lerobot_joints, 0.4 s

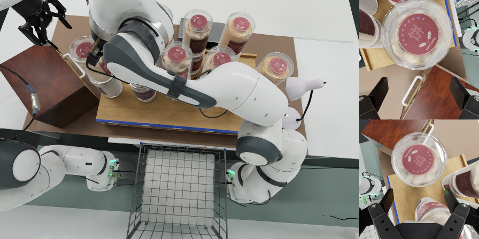R joints 38 26 33 -55 -11 109 -8, 364 278 451, 14 50 -86, 96 -27 -1, 88. L joints -6 -20 7 -95 -9 72 108, 397 408 456, -5 -20 -98, -96 27 0, 88. Camera 2 -1 970, 27 -2 -96, 8 -100 4
{"right_j1.pos": 37.8, "right_j2.pos": 25.8, "right_j3.pos": 32.9, "right_j4.pos": -55.3, "right_j5.pos": -10.5, "right_j6.pos": 109.4, "right_j7.pos": -7.7, "right_grip.pos": 100, "left_j1.pos": -6.0, "left_j2.pos": -20.1, "left_j3.pos": 6.9, "left_j4.pos": -94.9, "left_j5.pos": -9.3, "left_j6.pos": 71.7, "left_j7.pos": 107.5, "left_grip.pos": 100}

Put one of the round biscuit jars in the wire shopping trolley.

{"right_j1.pos": 35.8, "right_j2.pos": 23.4, "right_j3.pos": 33.3, "right_j4.pos": -62.6, "right_j5.pos": -9.3, "right_j6.pos": 114.2, "right_j7.pos": -7.8, "right_grip.pos": 100, "left_j1.pos": -6.0, "left_j2.pos": -21.3, "left_j3.pos": 6.7, "left_j4.pos": -99.5, "left_j5.pos": -8.9, "left_j6.pos": 75.1, "left_j7.pos": 107.9, "left_grip.pos": 100}
